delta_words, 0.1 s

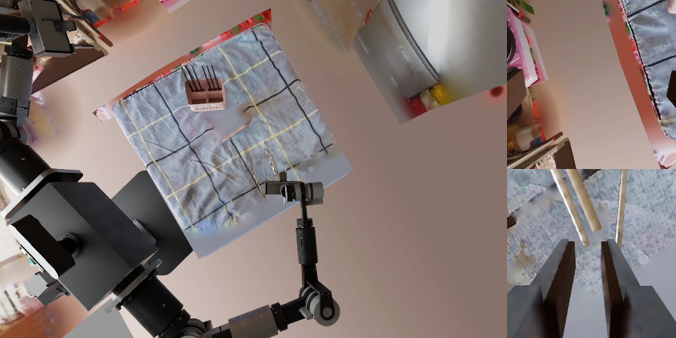R 109 1337 -14, -1 100 9, 100 1 -1, 13. L -520 972 453, 39 87 30, 21 24 -95, 74. Camera 1387, 0 100 4, 100 0 0

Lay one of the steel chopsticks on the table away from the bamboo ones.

R right 18 down 11 near 23 tipnear 4 cw 1 close 1
